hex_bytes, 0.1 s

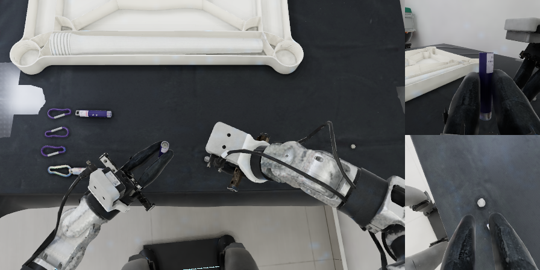R 52 656 134, -54 82 20, 36 0 93, 12. L -51 585 130, 74 -13 66, 67 -1 -74, 12. Camera 719, 3 96 26, 100 -3 0

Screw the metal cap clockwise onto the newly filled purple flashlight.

7F680180D7F87F2806D3B800800800800800800FFF
